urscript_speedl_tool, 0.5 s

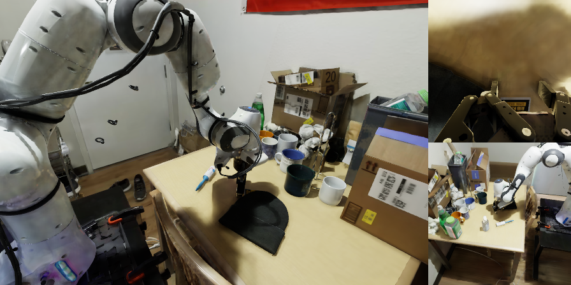R 115 572 665, -2 100 0, 16 1 99, 62. Camera 579, 1 47 88, 100 -2 0

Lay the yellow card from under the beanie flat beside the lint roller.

speedl(in_tool([-0.022, 0.001, -0.003, 0.00, 0.00, 0.00]), a=5)
rq_move(68)
